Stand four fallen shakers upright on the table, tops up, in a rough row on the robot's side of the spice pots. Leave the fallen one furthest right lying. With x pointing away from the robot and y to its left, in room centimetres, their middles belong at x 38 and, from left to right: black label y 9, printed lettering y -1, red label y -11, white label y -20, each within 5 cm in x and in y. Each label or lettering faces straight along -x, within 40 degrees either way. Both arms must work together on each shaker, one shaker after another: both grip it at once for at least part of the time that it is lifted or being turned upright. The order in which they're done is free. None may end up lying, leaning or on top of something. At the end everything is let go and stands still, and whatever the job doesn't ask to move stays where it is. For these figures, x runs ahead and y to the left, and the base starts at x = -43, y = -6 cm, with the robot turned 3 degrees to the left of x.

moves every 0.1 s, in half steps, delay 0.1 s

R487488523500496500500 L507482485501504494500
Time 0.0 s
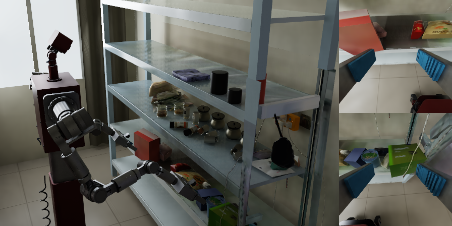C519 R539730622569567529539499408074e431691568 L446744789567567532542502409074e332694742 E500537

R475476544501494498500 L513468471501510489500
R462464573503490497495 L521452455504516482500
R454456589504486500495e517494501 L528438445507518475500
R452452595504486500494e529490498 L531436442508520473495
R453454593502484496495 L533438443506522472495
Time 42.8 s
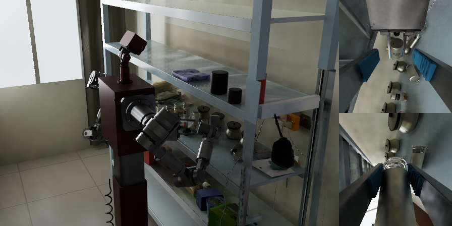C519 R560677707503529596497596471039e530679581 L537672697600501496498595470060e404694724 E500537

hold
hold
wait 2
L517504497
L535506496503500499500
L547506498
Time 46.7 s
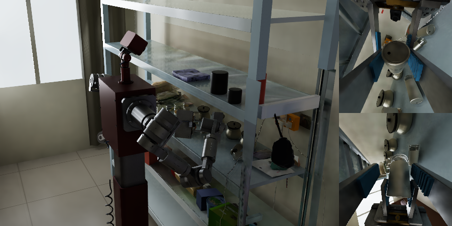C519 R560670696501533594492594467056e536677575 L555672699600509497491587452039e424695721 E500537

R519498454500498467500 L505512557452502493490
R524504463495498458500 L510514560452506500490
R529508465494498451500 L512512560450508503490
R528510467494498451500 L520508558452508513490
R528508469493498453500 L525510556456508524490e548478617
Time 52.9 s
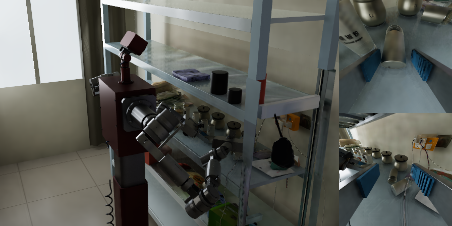C519 R582672661534521592594500465056e537670531 L556701721579561497495501400054e444687745 E500537

L503506499499500502477e501504487
L500502500500498500477
L500502500500500500491
L500500500500500500492
L500500500500500500492
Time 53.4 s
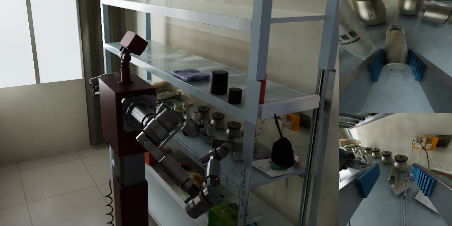C519 R582672661534521592594500465056e537669531 L557701721579561497495500400039e445687743 E500537

L500502500500500500492
hold
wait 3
R500500500496498494500 L496486500
R500500500493498490500 L491472500500500496490
R498500504485500475500 L487460499499500493490
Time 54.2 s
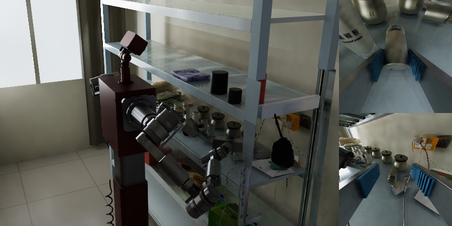C519 R582672661534522591594497466056e538669531 L556699722580560497496500400039e445687743 E500537

R497500507475500462500 L487450500500500491490
R498500508475500460500 L497456492493500492490
R499498511474500455500 L506462483483498494490
R497498512476500456500e529478518 L528476462466496498490
R499498513480500458500e530476516 L549488446454496499490
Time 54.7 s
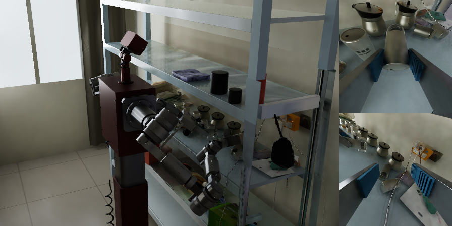C519 R581673664544527586584454471056e541668535 L557689717583555490497487401039e446687741 E500537

R502498510483500459500 L554490441450498499490
R498500510488500464500 L548490443449498501490
R497500507491500463500 L538482445447498500490
R497502505493498464500e501502503 L527478446447500500490
R497504503492496461505e504492495 L517472448448500503490e507496499
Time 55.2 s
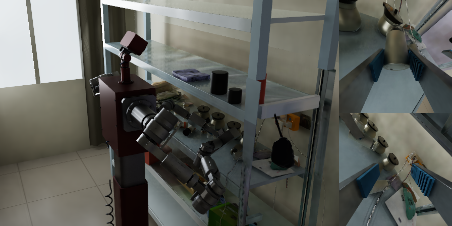C519 R580672666552519583562425478056e543667538 L568685702583545466498442419039e451686734 E500537

R494502499490494456505 L514468451450502503490e507496508
R490502498486490454500 L513466453452504504490
R489502495482488452500 L515466454450502508490
R490500498482488457500e516474485 L519470454451502511490
R492498498483488459500e523468489 L524472452451504511490e520488509
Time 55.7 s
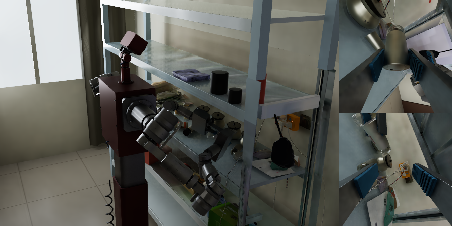C519 R578673666550508586526404494060e544666536 L572678688579530447503411454039e454685732 E500537

R497500503487490470500 L524478458458502509490e518488517
R501500507492492483500 L520484465466502506490
R503500508495496491500 L515488476476500504490
R505500509e516484509 L511492481483500503490
R502500505e515486507 L506496492491500500490e504496515
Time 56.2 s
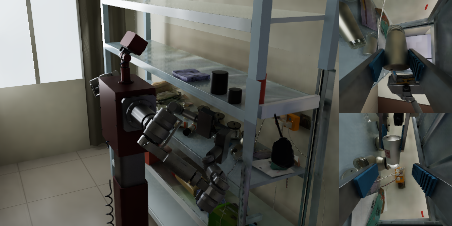C519 R579673667546506588510400502060e547662535 L577673680577517439508402482039e457683732 E500537

Le502496521
hold
hold
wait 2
R509504513501498498500
R521508527502498496500
